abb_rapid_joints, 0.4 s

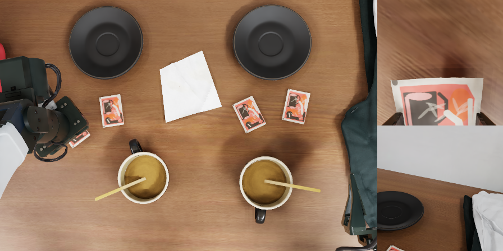R joints 0 2 1 -5 -8 -10, 241 -221 195, 98 15 -9, 16 -97 16, 91. L joints 9 107 63 -41 -5 -28, 324 317 33, 6 8 -99, 62 -78 -2, 43. Camera 265 32 718, 10 7 -99, 1 -100 -6
T_ROB_R: MoveAbsJ [0.3,2.0,1.5,-4.7,-7.7,-10.0], vmax, fine, tool0;
T_ROB_R: g_MoveTo 91.4;
T_ROB_L: MoveAbsJ [9.5,107.0,62.5,-41.4,-4.9,-28.1], vmax, fine, tool0;
T_ROB_L: g_MoveTo 43.0;

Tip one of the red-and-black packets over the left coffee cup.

T_ROB_L: MoveAbsJ [11.2,111.8,65.8,-41.3,-2.8,-28.7], vmax, fine, tool0;
T_ROB_L: g_MoveTo 28.0;
